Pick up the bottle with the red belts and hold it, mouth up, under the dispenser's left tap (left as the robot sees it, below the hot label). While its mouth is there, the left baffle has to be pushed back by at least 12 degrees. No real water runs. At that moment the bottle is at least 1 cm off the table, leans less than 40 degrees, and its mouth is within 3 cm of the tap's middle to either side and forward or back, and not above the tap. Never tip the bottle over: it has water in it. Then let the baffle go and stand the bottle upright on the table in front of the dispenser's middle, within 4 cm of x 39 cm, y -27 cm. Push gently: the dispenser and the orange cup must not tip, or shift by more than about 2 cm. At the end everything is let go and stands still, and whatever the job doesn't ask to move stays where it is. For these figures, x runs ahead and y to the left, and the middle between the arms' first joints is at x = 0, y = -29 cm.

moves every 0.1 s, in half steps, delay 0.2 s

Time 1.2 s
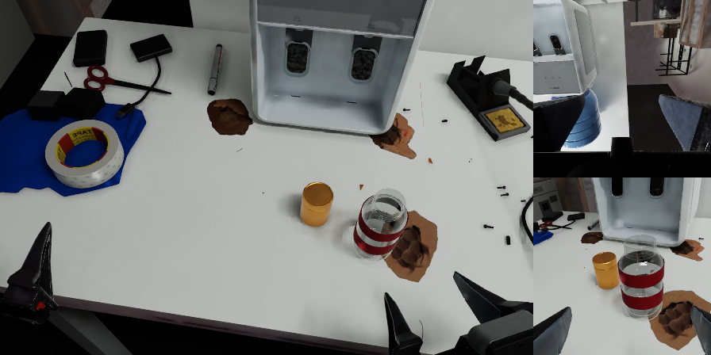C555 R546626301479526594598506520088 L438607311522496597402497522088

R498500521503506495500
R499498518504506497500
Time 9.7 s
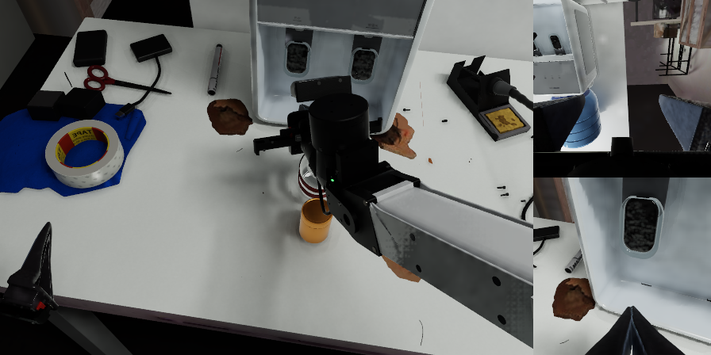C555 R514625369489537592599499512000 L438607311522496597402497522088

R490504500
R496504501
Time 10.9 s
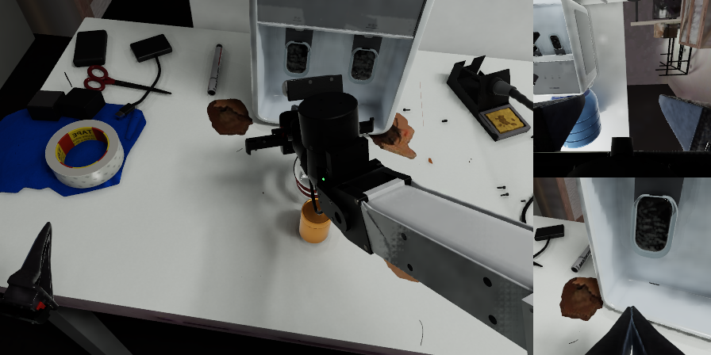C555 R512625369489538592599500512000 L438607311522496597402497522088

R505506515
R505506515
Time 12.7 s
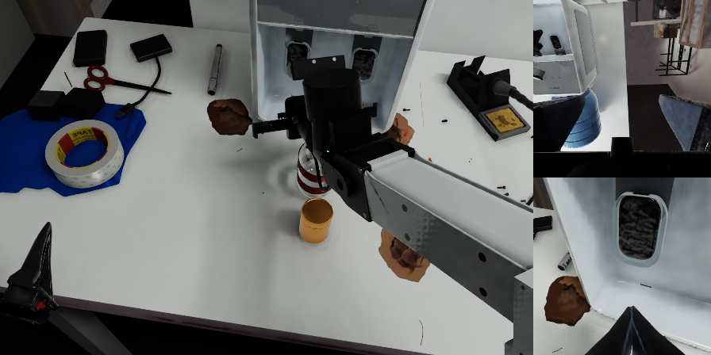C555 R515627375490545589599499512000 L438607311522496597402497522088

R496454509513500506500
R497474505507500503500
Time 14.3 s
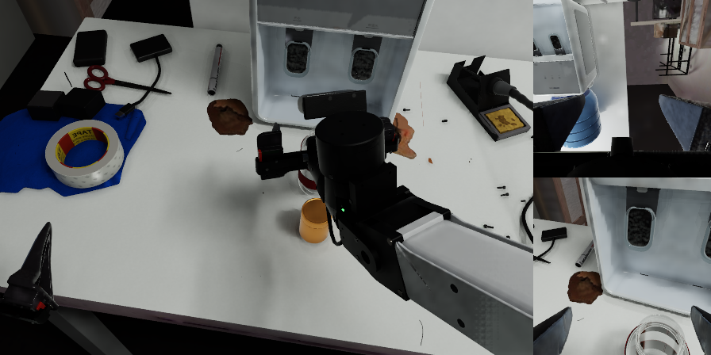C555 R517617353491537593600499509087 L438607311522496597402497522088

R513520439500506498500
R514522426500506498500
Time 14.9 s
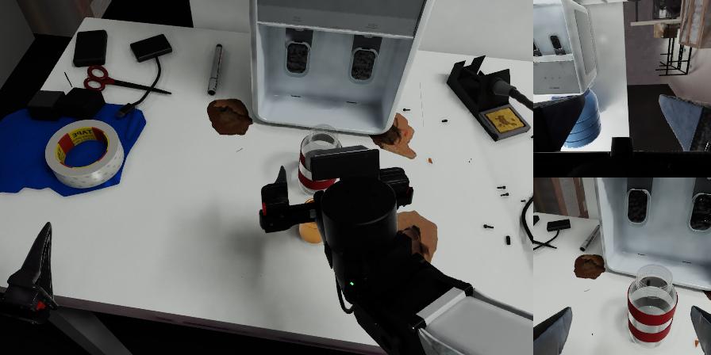C555 R519619336494534594600499507087 L438607311522496597402497522088

R511528459
R510532469
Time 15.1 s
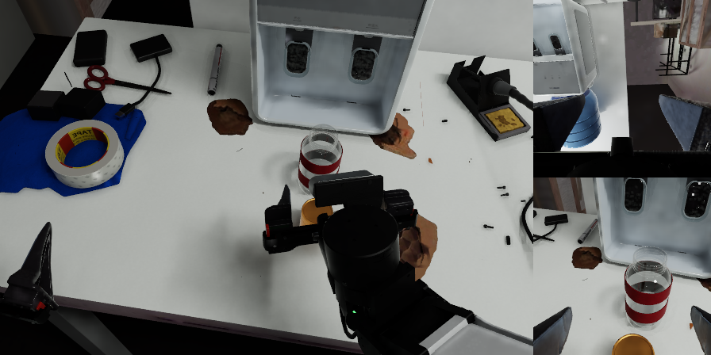C555 R520622331495534594600497506087 L438607311522496597402497522088

R510542469500506500500
R510550468500506498500
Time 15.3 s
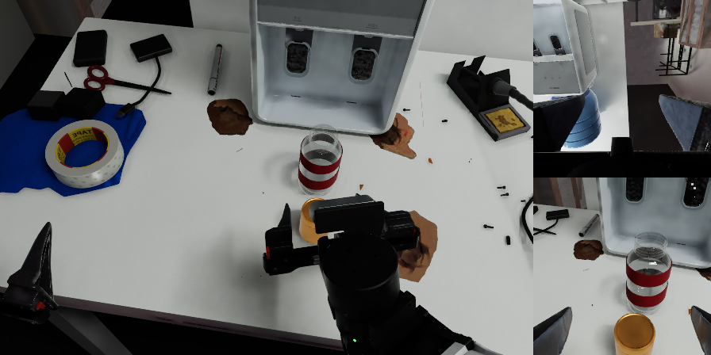C555 R520624327496533594600498505087 L438607311522496597402497522088

R507544474
R507532484
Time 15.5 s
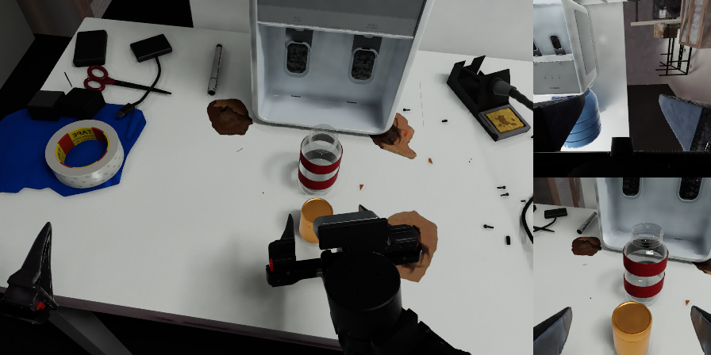C555 R521627324497533594600498504087 L438607311522496597402497522088

R506530489
R506532491
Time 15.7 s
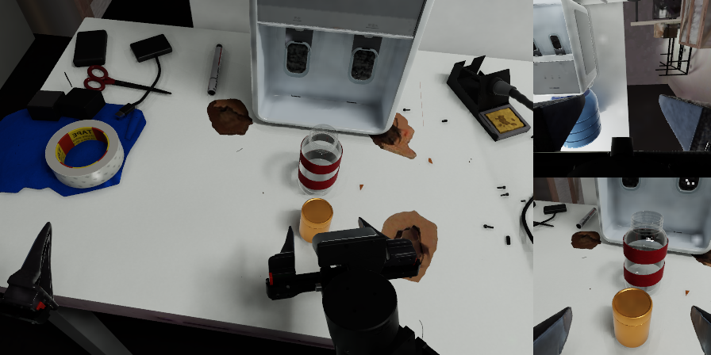C555 R521630322497532595600498504087 L438607311522496597402497522088

R506534491
R507532493
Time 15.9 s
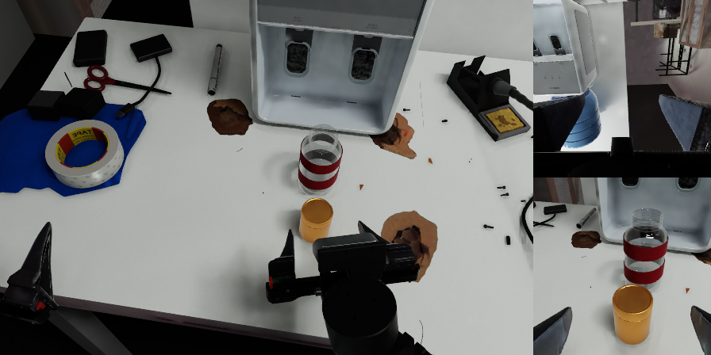C555 R521632321497532595600498504087 L438607311522496597402497522088

R507530493498504498500
R506530491
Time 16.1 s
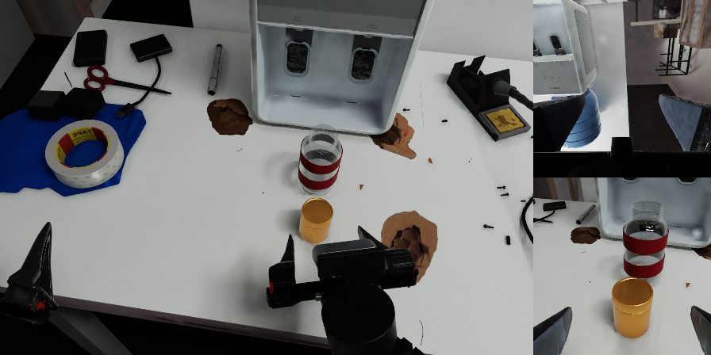C555 R521634321497532595600498504087 L438607311522496597402497522088

R508528490
R507526493
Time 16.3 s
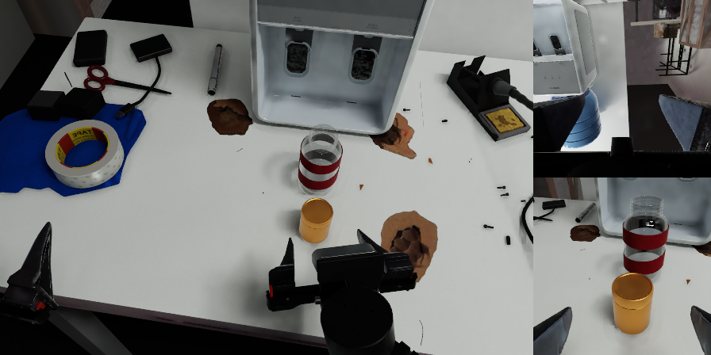C555 R521635320498532595600498503087 L438607311522496597402497522088

R507520495
R507516497
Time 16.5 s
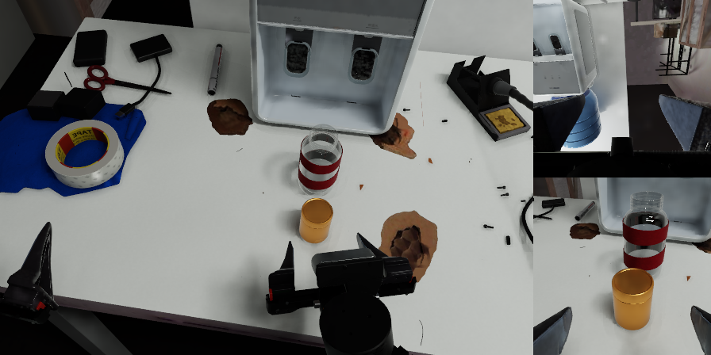C555 R521636320498532595600498503087 L438607311522496597402497522088

R507516497
R507516497
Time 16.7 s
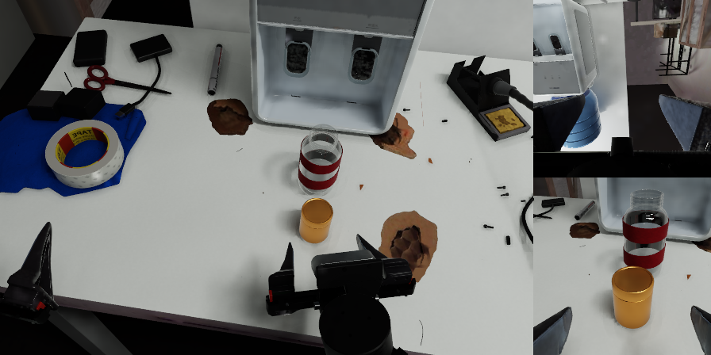C555 R521636319498531595600498503087 L438607311522496597402497522088

R507516497
R506512497
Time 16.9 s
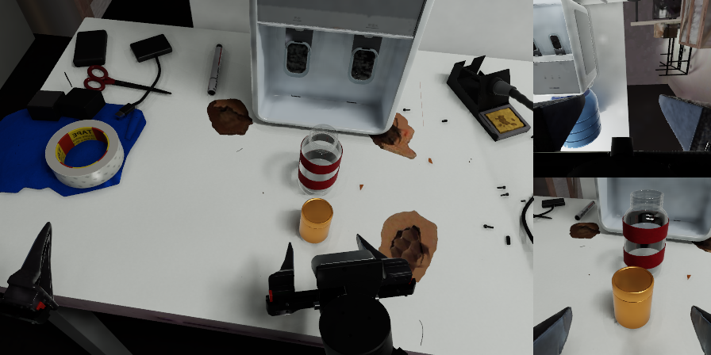C555 R521636319498532595600498503087 L438607311522496597402497522088

R504508497
R502504500
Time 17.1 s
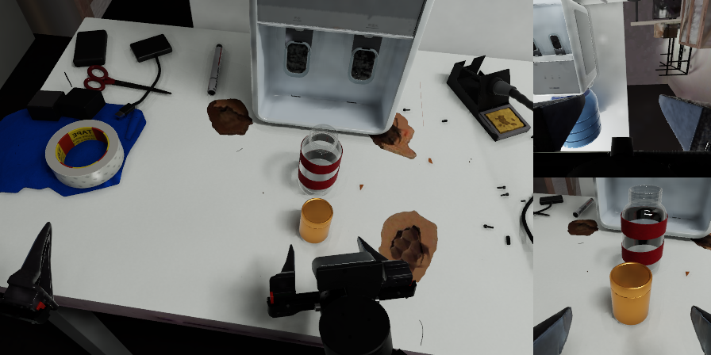C555 R522638319499532595600498502087 L438607311522496597402497522088

hold
hold
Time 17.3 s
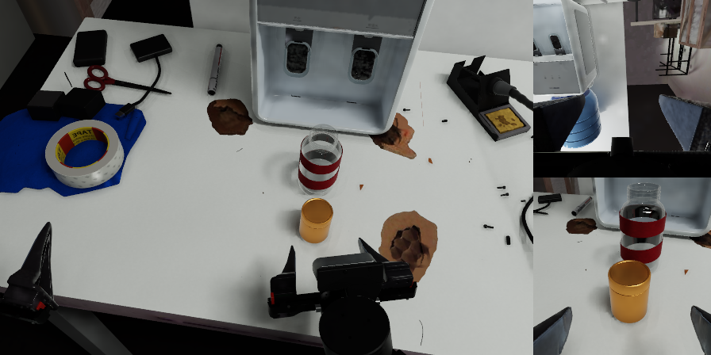C555 R522638319499533595600497502087 L438607311522496597402497522088

hold
R498514519
R495528538
R492532554500500498500
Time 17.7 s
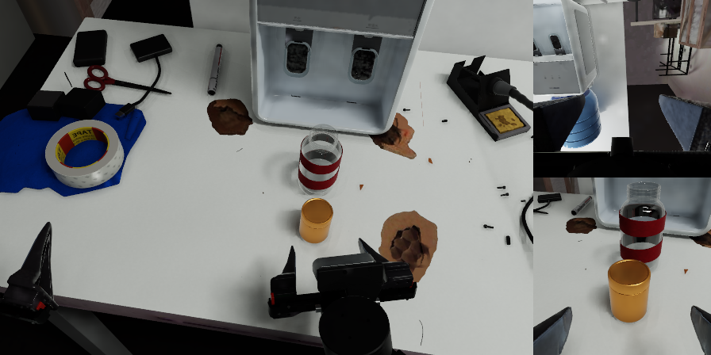C555 R522639319499533594600497502087 L438607311522496597402497522088

R487528561
R487522558
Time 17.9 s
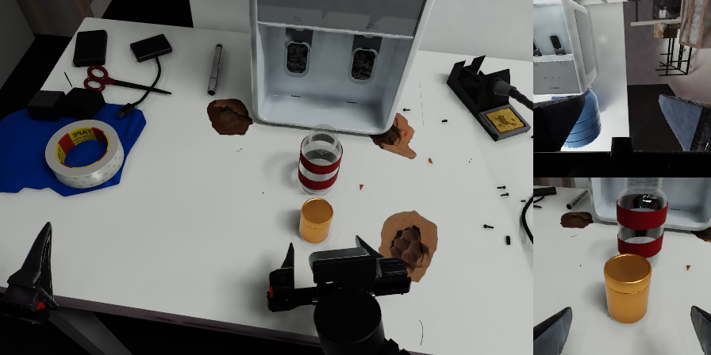C555 R522642323500534594600496501087 L438607311522496597402497522088

R489516551
R491506538
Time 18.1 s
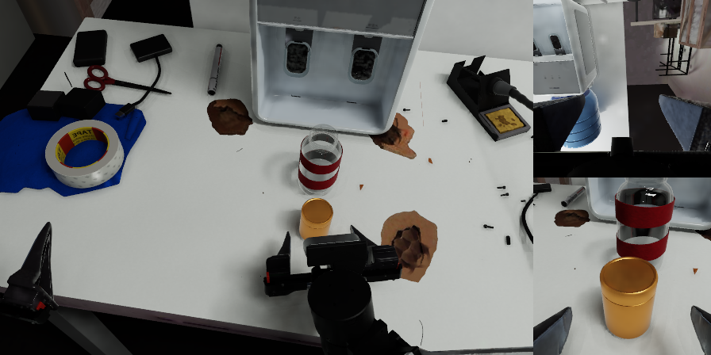C555 R521646329501534594600496500087 L438607311522496597402497522088

R491500528
R492498514502496500460
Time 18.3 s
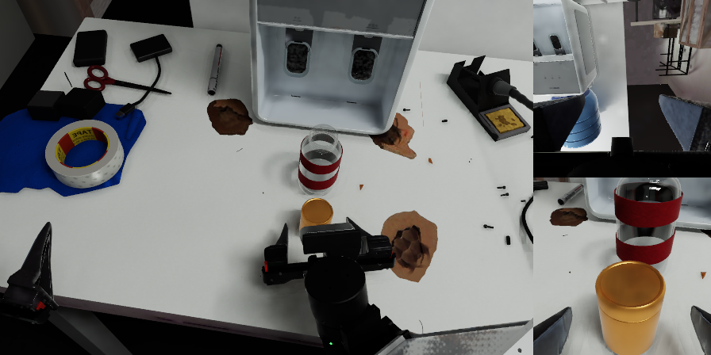C555 R520648334501534594600496500087 L438607311522496597402497522088

R495498505500496500460
R496498503500498500462
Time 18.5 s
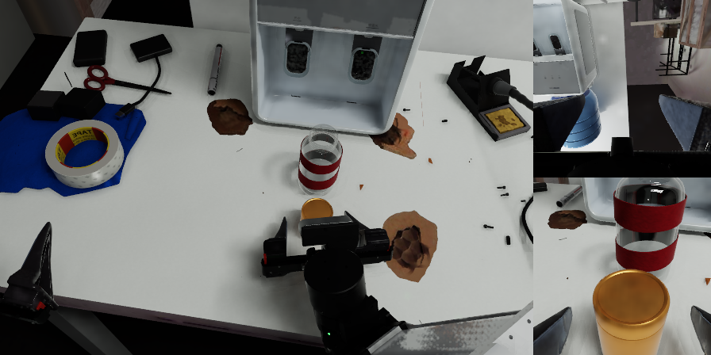C555 R520648336501534594600496501080 L438607311522496597402497522088

R496498503500498500481
R496498501500498500492
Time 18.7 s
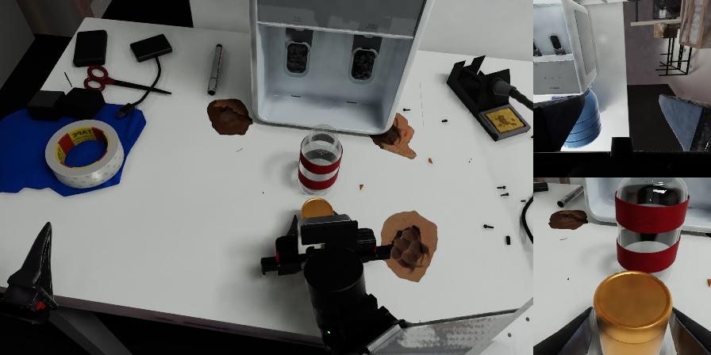C555 R520648336500534594600496501049 L438607311522496597402497522088

R498498500500498500492
R496498501500498500492
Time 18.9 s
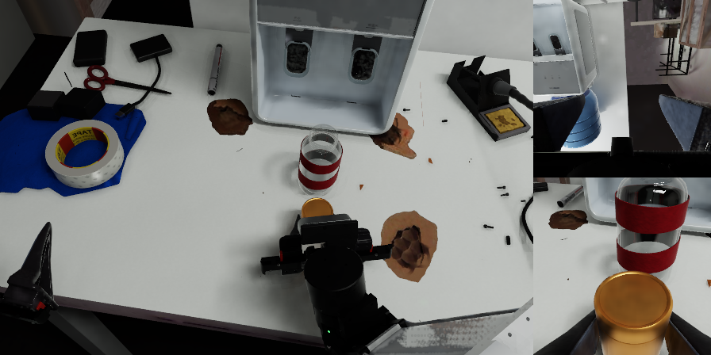C555 R520648336500534594600496501044 L438607311522496597402497522088

R497492505
R499486506
R501486516
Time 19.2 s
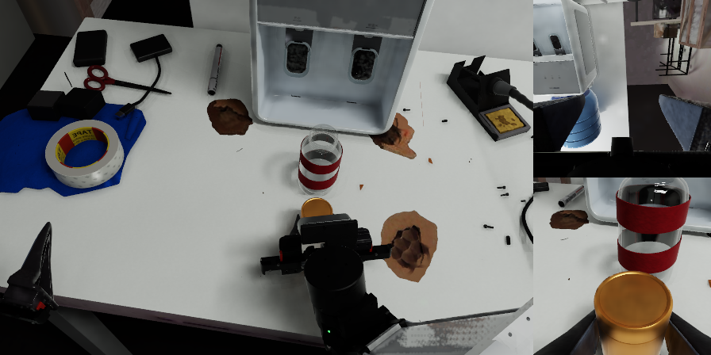C555 R520648336500534594600496502044 L438607311522496597402497522088

R502486522
R502488520
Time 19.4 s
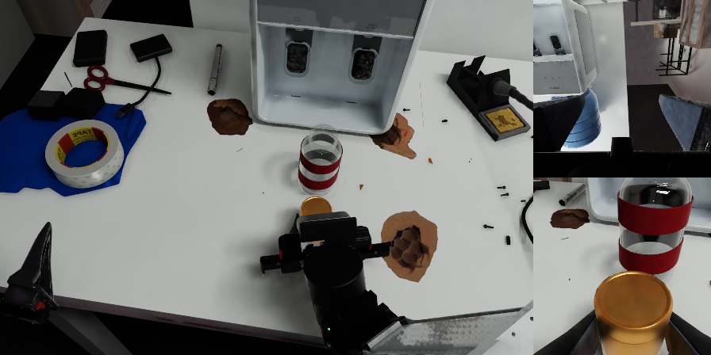C555 R519648337500535594600496502044 L438607311522496597402497522088

R501498514
R501504514
